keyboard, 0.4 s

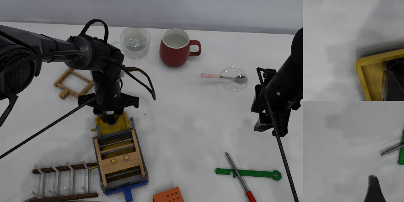R 232 539 298, -10 99 0, -8 0 -100, 40. L -107 657 368, -5 100 -7, 100 5 0, 19. Camera 694, 0 84 54, 100 0 0

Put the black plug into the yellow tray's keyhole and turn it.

L> d1 s1 x19
